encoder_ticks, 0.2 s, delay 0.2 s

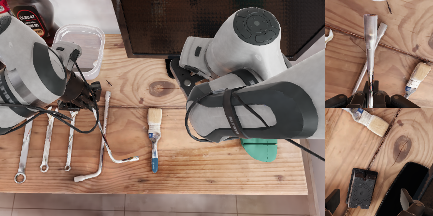R joints -37 11 47 -153 -16 167 -95, 439 -162 190, 12 10 -99, 87 46 15, 89. L joints -18 19 3 -144 -46 154 7, 404 144 126, -10 -28 -95, 37 -90 23, 9. Camera 153 -60 884, 31 1 -95, 1 -100 0
1626,2171,2579,313,1867,3951,971,89,1841,2259,2085,405,1520,3797,2127,9

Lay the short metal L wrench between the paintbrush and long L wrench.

1603,2156,2575,322,1896,3904,976,89,1875,2335,2028,451,1471,3790,2263,0
